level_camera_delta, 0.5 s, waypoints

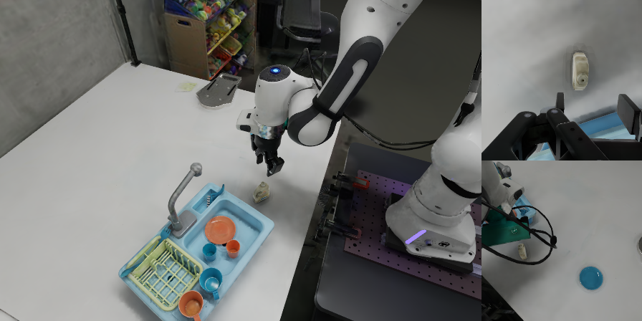R 77 710 573, 0 100 0, 51 0 -86, 56. Camera 884, 0 76 65, 100 0 0

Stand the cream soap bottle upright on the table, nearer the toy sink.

R501499500499499500499
